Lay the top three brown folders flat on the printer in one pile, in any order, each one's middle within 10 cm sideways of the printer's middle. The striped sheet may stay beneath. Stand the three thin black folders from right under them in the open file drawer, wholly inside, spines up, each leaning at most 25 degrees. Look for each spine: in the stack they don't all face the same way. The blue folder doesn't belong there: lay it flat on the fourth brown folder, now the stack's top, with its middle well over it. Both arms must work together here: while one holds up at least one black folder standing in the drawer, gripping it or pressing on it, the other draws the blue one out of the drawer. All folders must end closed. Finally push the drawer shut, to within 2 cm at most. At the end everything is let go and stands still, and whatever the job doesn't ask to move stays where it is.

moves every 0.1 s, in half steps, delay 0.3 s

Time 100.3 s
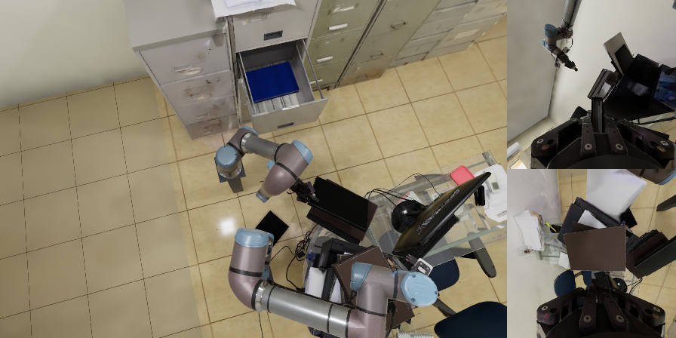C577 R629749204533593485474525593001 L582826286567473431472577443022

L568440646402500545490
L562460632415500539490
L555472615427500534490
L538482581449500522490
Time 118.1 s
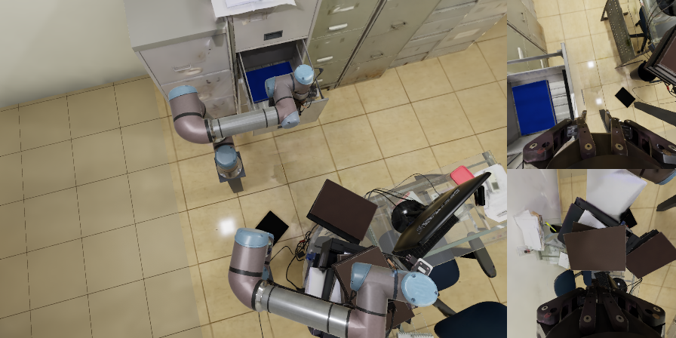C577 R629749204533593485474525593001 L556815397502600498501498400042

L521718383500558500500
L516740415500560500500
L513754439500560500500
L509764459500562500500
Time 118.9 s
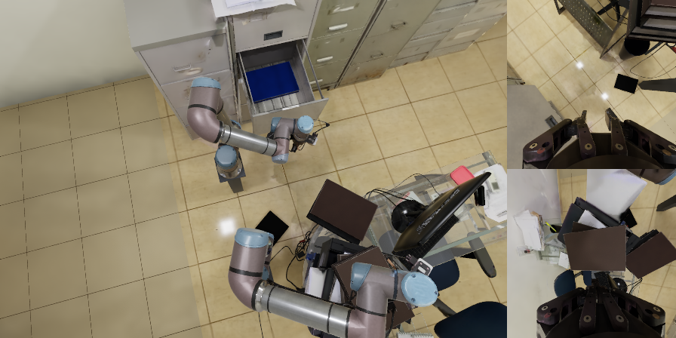C577 R629749204533593485474525593001 L563864369500600500456500410042

L501774484500562500500
L501774484500562500500
L499774483500562500500
L500774481500562500500
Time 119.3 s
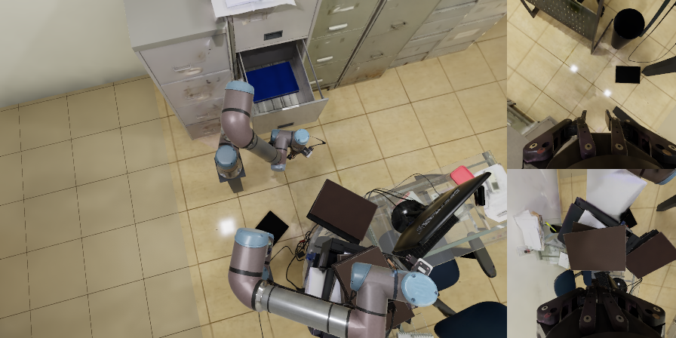C577 R629749204533593485474525593001 L564897367500600500434500425042

L500776479500562500500
L501776477500562500500
L499778477500562500500
L497778476500562500500
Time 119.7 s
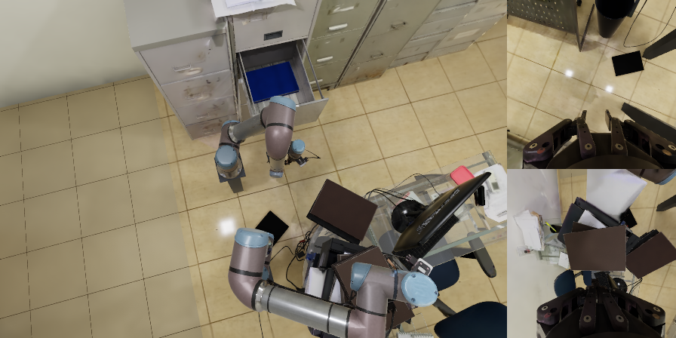C577 R629749204533593485474525593001 L565930365500600500417500444042

L495778475500562500500
L493776475500564500500
L492776472500564500500
L485770460500564500500
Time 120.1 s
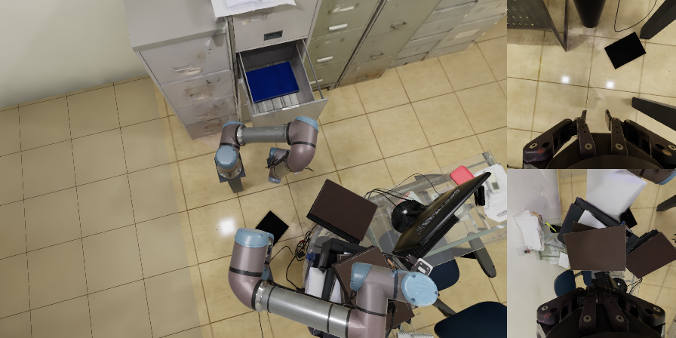C577 R629749204533593485474525593001 L566963362500600500405500467042

L480766448500564500500
L464746420500562500500
L453728395500562500500
L435694363500556500500
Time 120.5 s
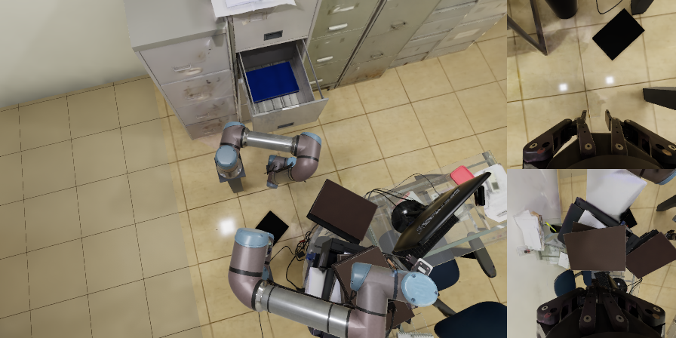C577 R629749204533593485474525593001 L565996358500600500400500493042

L424666340500552500500
L411634326500548500500
L402612317500544500500
L390594320500540500509
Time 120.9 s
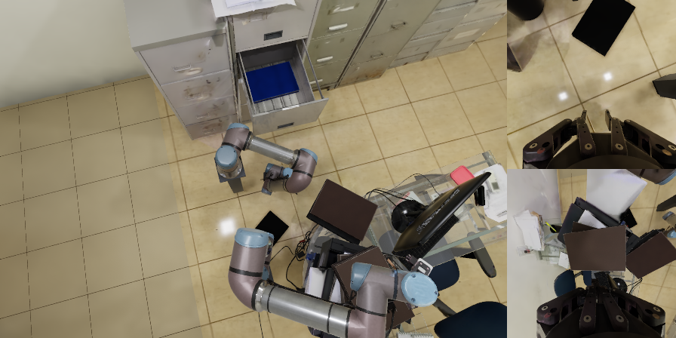C577 R629749204533593485474525593001 L561999346500600500402500519042

L381582323498538499509
L369572334498536499517
L359564346498536499517
L349558359500536500520
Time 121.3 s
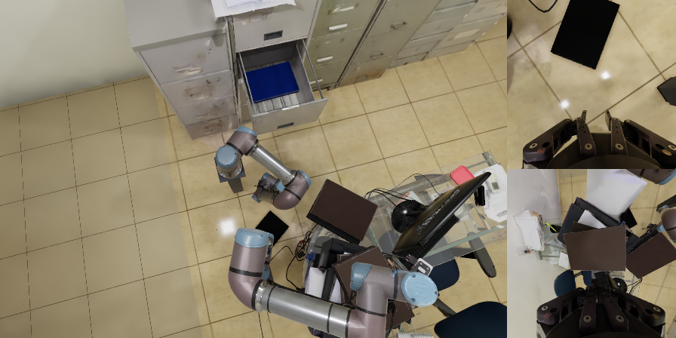C577 R629749204533593485474525593001 L550999324500600501407500537042

L343552370500534500519
L340548382500534500523
L337544389500532500522
L355538407500528500518
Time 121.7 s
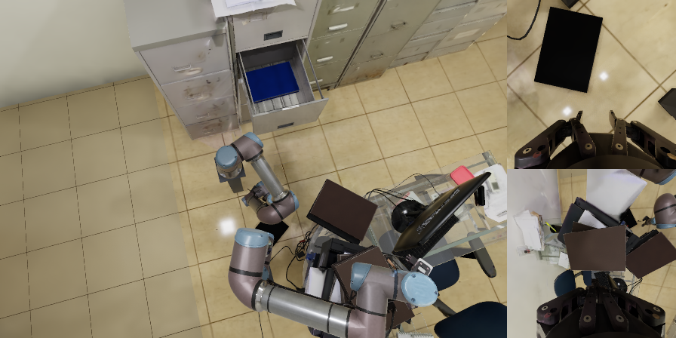C577 R629749204533593485474525593001 L533999305500600500414500551058

L372532421500524500517
L410522447500518500507
L443514468500512500506
L468508482500506500500
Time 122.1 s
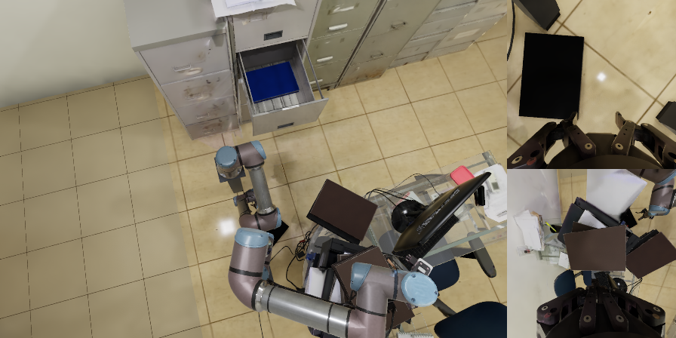C577 R629749204533593485474525593001 L515999291500600500421500562081

L485506493
L492504498
L496502499
hold
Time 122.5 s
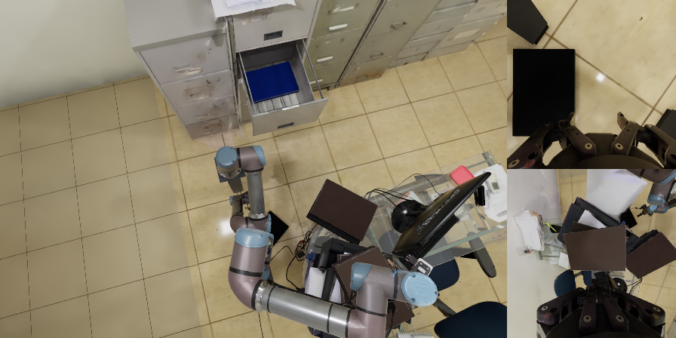C577 R629749204533593485474525593001 L506999286500600500425500566087

hold
hold
hold
hold
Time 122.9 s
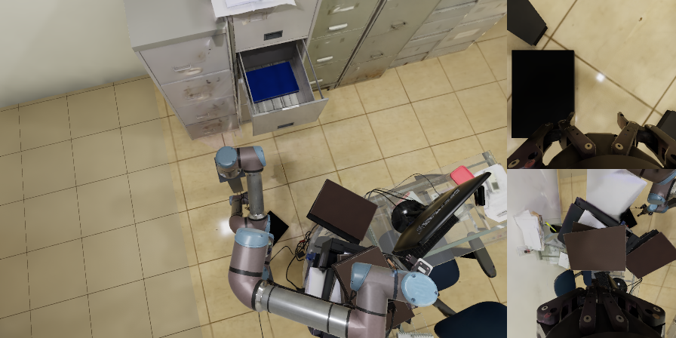C577 R629749204533593485474525593001 L505999285500600500425500566087

L496504478498506499491
L489510455496512499491
L479518418494524498477
L472524387493532496477
L465528364493538496470
L462530346491542495471
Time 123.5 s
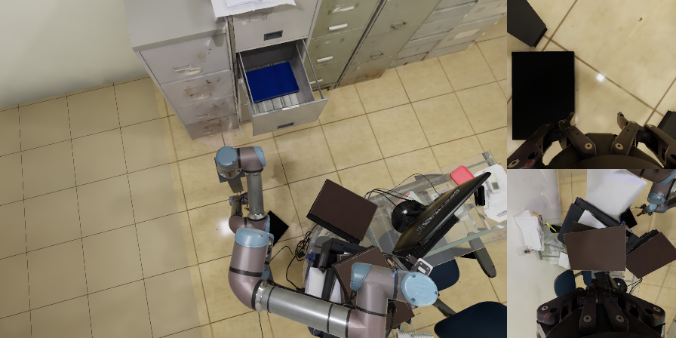C577 R629749204533593485474525593001 L505999284500600500427500568083

L458530336491544495468
L458532332491544495470
L456532330491544495468
L456532330491546495470
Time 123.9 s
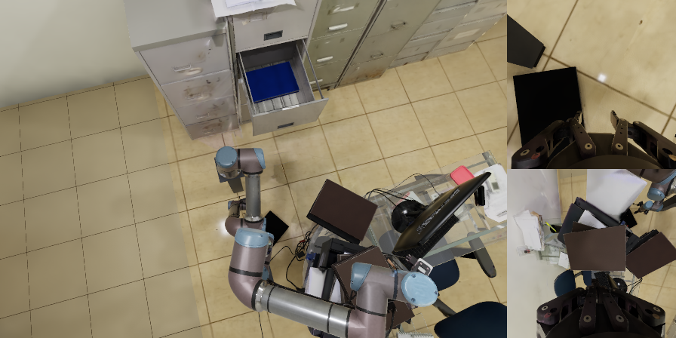C577 R629749204533593485474525593001 L501999269501600497437503578057

L456532331491544495469
L456532336491544495471
L464544365493536496480
L473552391495530496481
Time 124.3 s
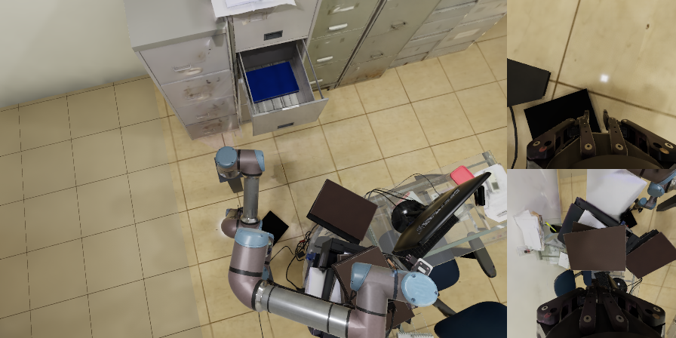C577 R629749204533593485474525593001 L496999249503600493453507588026

L482558423497520497495
L491560449496512499500
L495560467498506499500
L500560479
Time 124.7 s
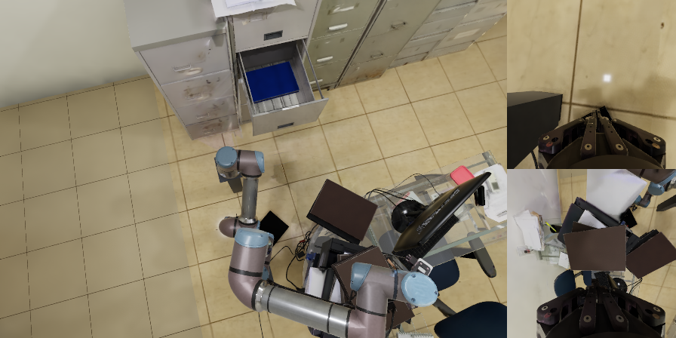C577 R629749204533593485474525593001 L492999232503599489467511594002

L500546487
L502530494
L507518504
L514508515
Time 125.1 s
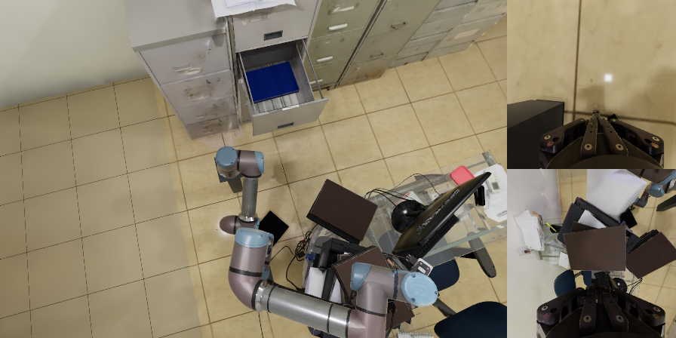C577 R629749204533593485474525593001 L491999227503599488471512595000

L518504529
L521502540
L523502549
L525500554
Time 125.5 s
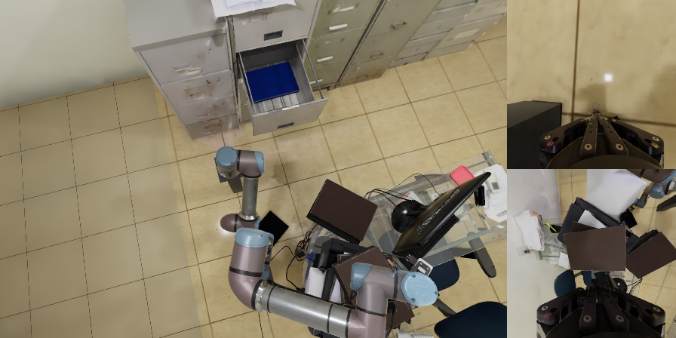C577 R629749204533593485474525593001 L492999227503599488471512595000

L526500558
L527500561
L530500566
L533500569
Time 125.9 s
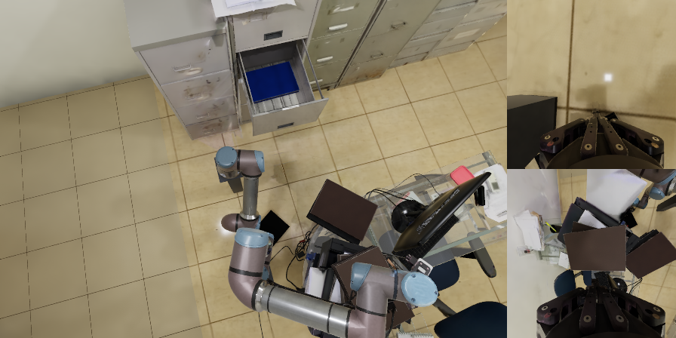C577 R629749204533593485474525593001 L494999232503599488471512595000

L536500572
L538500574
L540502573
L540502573
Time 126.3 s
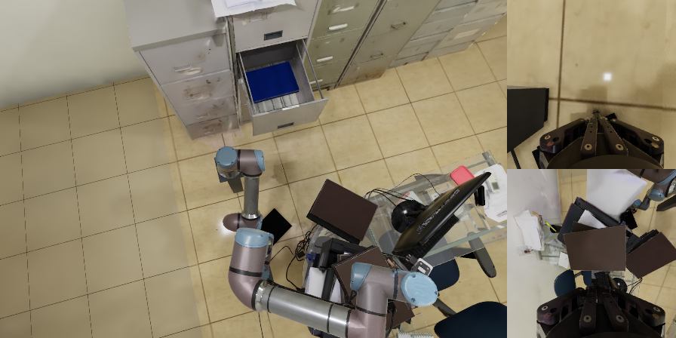C577 R629749204533593485474525593001 L498999239503599488471512595000

L543500572
L543500570
L542500567
L543500564
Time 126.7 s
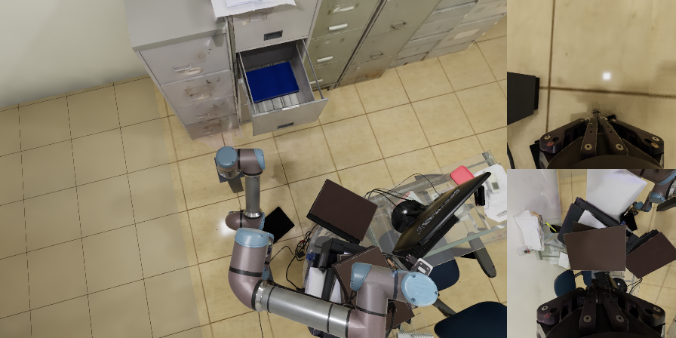C577 R629749204533593485474525593001 L502999248503599488471512595000

L526486544
L511472526
L507438517
L511406505
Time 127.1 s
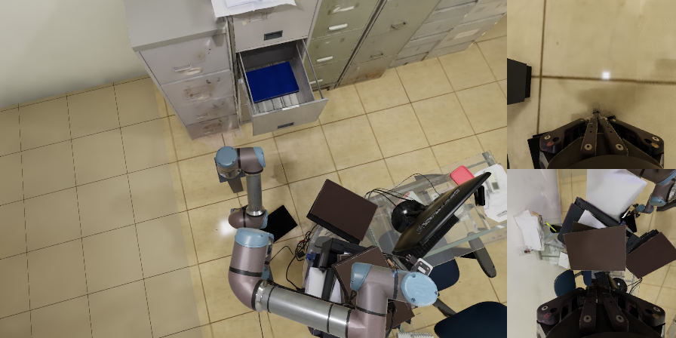C577 R629749204533593485474525593001 L508999256503599488471512595000

L541400517502496501514
L570404530502494501512
L609422548506488502529
L639440564507486504528
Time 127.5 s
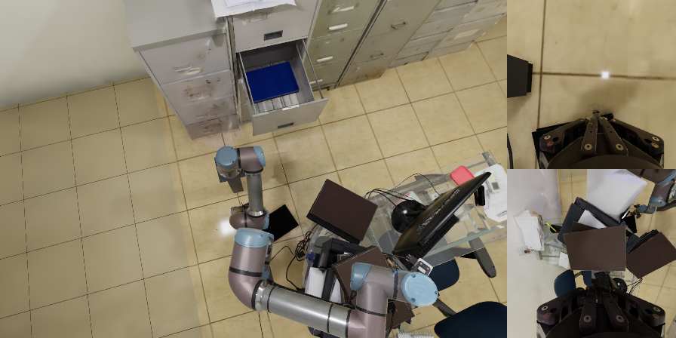C577 R629749204533593485474525593001 L509999259503599489471512595000

L661452575507482504533
L673462583509480505533
L680466587509480505536
L684468588510480503534
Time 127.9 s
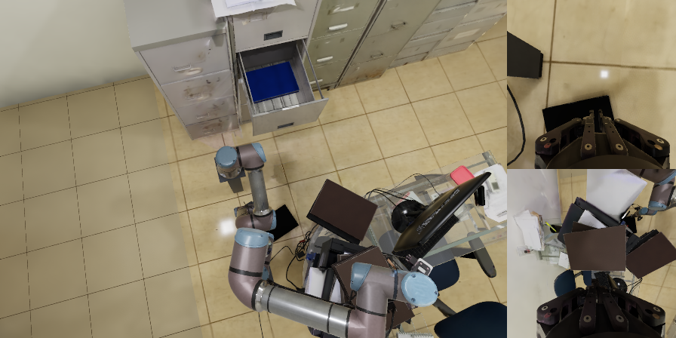C577 R629749204533593485474525593001 L521999264503600491467510594019

L684468588510480503535
L685468586510480503533
L664472573508482502527
L643474565508484502524
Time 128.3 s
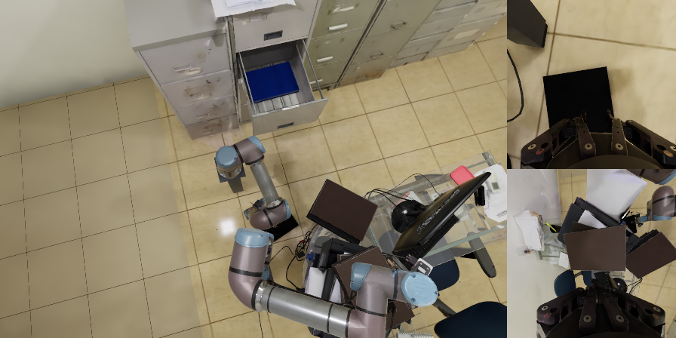C577 R629749204533593485474525593001 L542999275501600495459505591053

L601480546506488502510
L565486526504492501508
L538490514
L520494504
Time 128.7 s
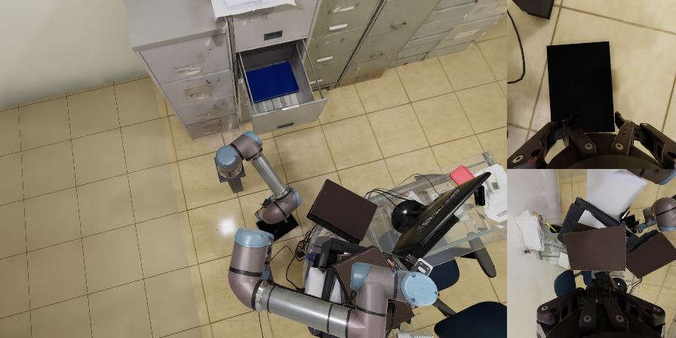C577 R629749204533593485474525593001 L561999284500600499452501588083

L513496500
L509496497
L506496495
L503498497
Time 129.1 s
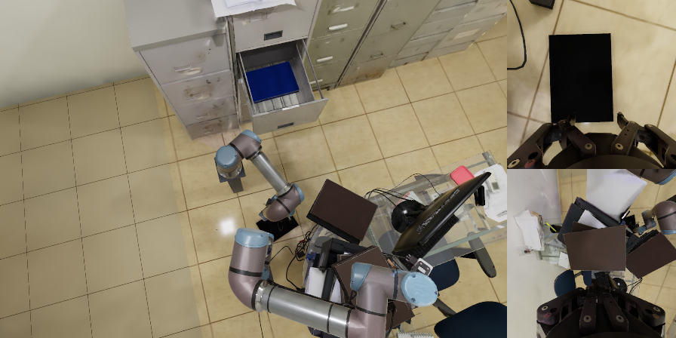C577 R629749204533593485474525593001 L566999287500600501450499587087

hold
hold
hold
hold
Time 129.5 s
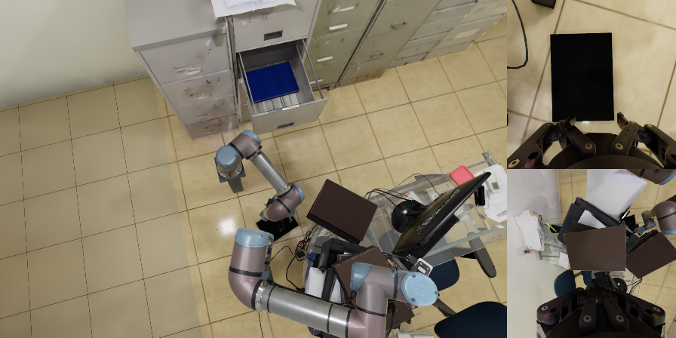C577 R629749204533593485474525593001 L568999287500600501450500587087

L517512499
L534526498
L557546499501498498500
L572562503503496497500
L585572503504496495500
L594578502504496495500
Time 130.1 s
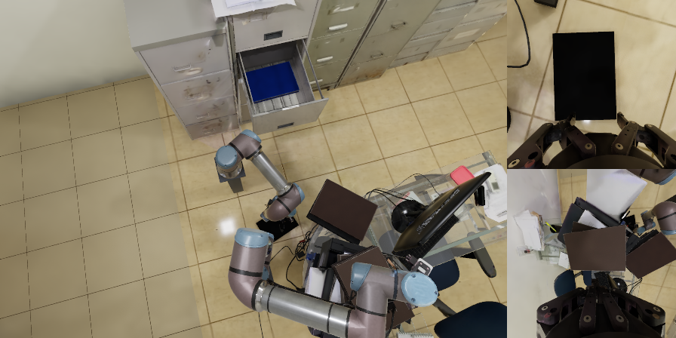C577 R629749204533593485474525593001 L570999286500600500450500587087

L593580504504496495500
L589580502504496495500
L570576505503496497500
L551572505
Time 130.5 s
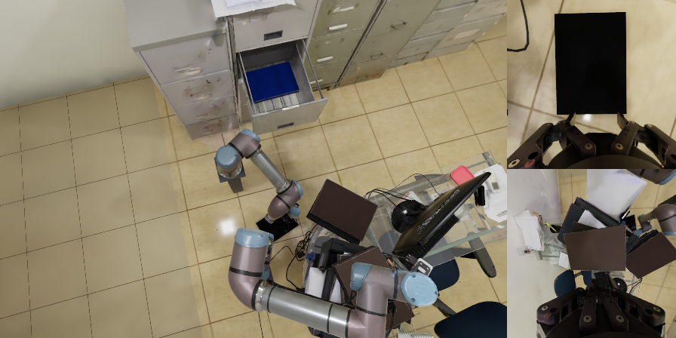C577 R629749204533593485474525593001 L580999285503600501449501586087

L529566507
L517562507
L506558508
L501556509
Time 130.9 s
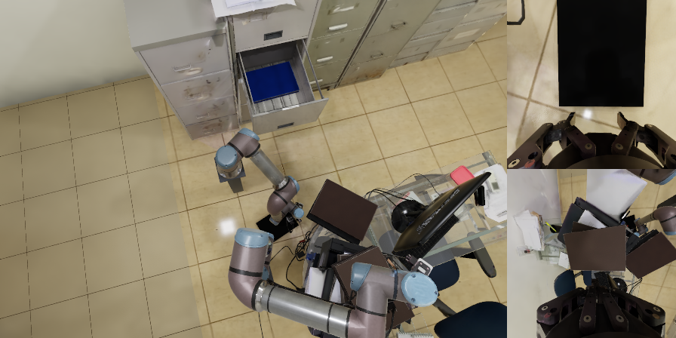C577 R629749204533593485474525593001 L590999285505600502447501585087

L500542508
L498530508
L487518502
L478512495
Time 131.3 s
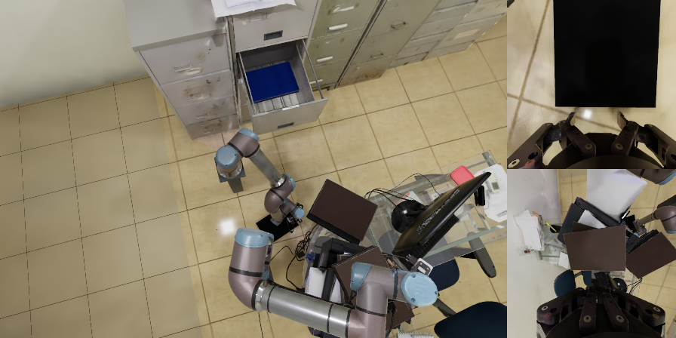C577 R629749204533593485474525593001 L592999285505600502447501585087

L464508487502502501500
L453506477502504501500
L446504473502506501500
L444502464500508500500
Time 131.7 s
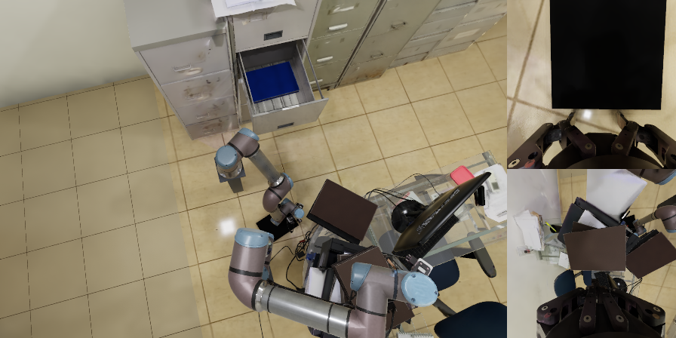C577 R629749204533593485474525593001 L591999285505600502447501585087

L440500458500510500500
L436502457499510502500
L428500455499512502500
L423500451499514502500
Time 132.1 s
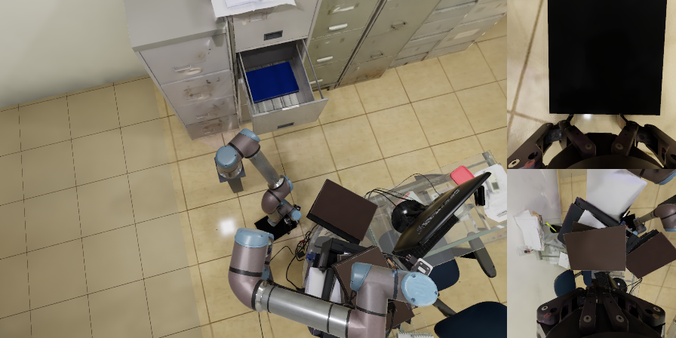C577 R629749204533593485474525593001 L586999281505600503449500586087

L417500449500514500500
L413500448500514500500
L411500448500514500500
L411500448502514501500
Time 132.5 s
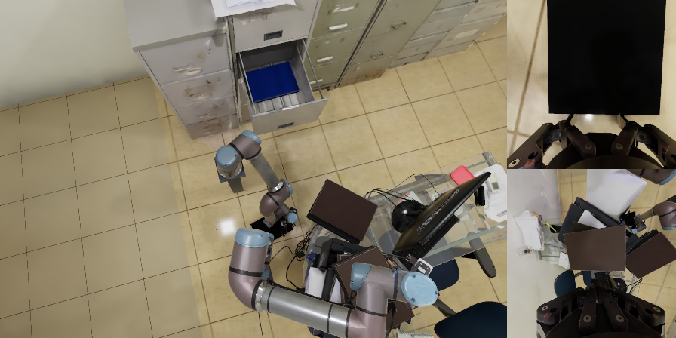C577 R629749204533593485474525593001 L578999276505600502453500588087

L411500448502514501500
L410500447502514501500
L411500448500514500500
L411500448500514500500
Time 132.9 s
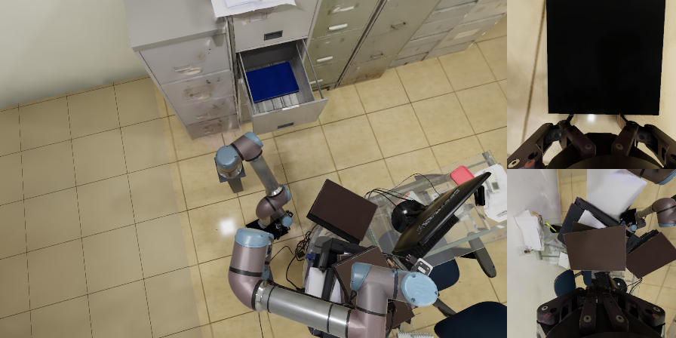C577 R629749204533593485474525593001 L567999269505600502459500591087

L413500450500514500500
L417500451500514500500
L419500456499512502500
L423500459499512502500
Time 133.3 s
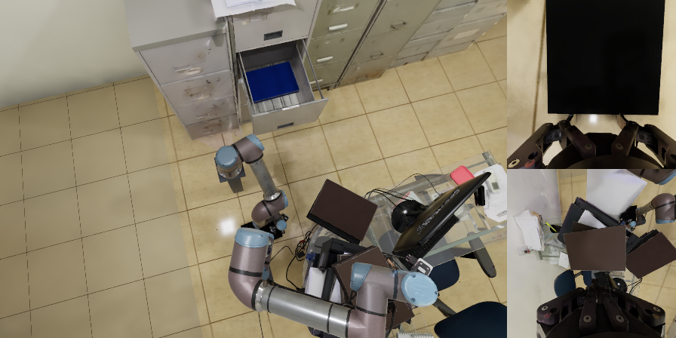C577 R629749204533593485474525593001 L557999263505600502464500593087

L428502463499510502500
L430502464500510500500
L455488476500508500500
L477474487
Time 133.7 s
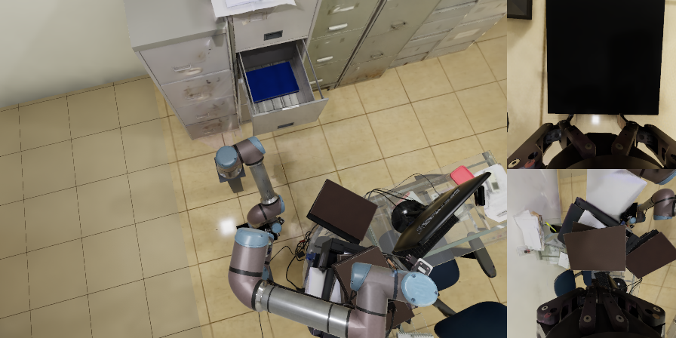C577 R629749204533593485474525593001 L547999257505600501469500595087

L487442494
L488414498
L462400507
L436396516501502503500
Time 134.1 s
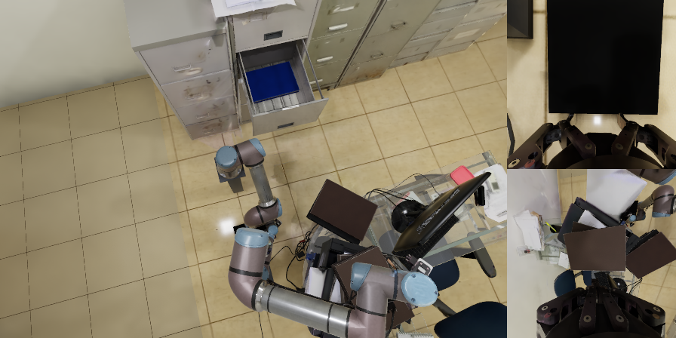C577 R629749204533593485474525593001 L541999254505600501472500596087

L405406529501502504500
L381418541500502506500
L366430549498502508500
L358436553498502508500
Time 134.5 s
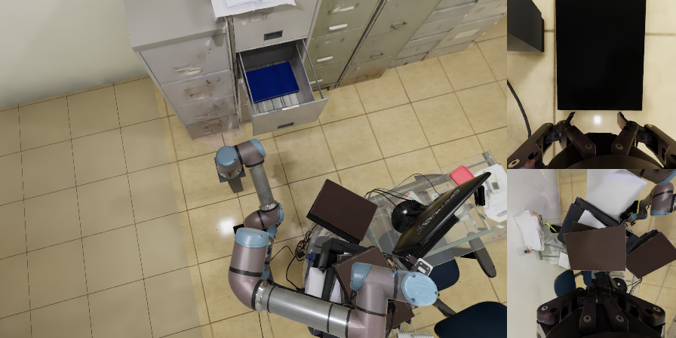C577 R629749204533593485474525593001 L538999254505600501473500596087

L370446550498502508500
L382454543498502506500
L417468533
L445480521
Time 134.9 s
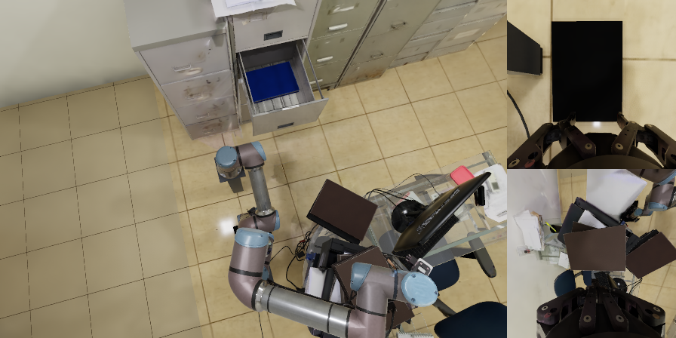C577 R629749204533593485474525593001 L523999259502600500474500597087

L471488514
L485494508
L492496504
L495498503
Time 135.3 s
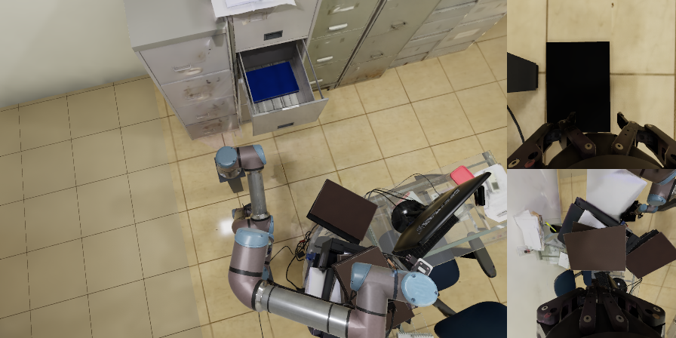C577 R629749204533593485474525593001 L512999263500600500475500597087

hold
hold
hold
hold
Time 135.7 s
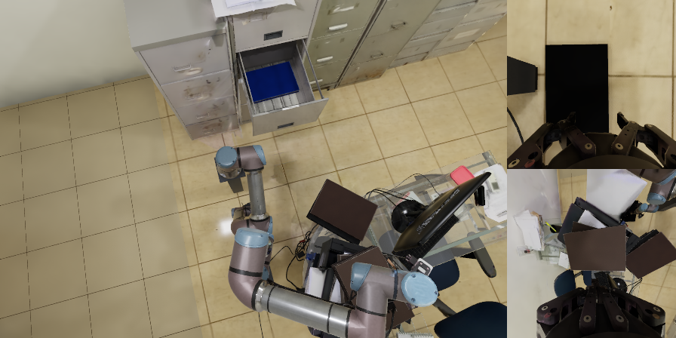C577 R629749204533593485474525593001 L510999264500600500475500597087

hold
L497506503500514500500
L491510508500526500500
L483516516499550497500
L476524524499568497500
L469530532497584495500
L466532536497594495500
